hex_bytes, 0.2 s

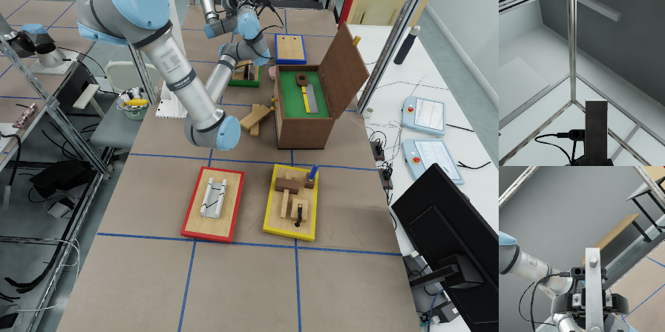R -14 511 1229, -6 16 99, 72 69 -7, 41. L -2 508 1303, 35 -46 -82, -72 -69 8, 20. Camera 1006, 1 82 57, 100 -1 0

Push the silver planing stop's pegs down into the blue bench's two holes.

8008008008008008008A4800800800800800800FEE
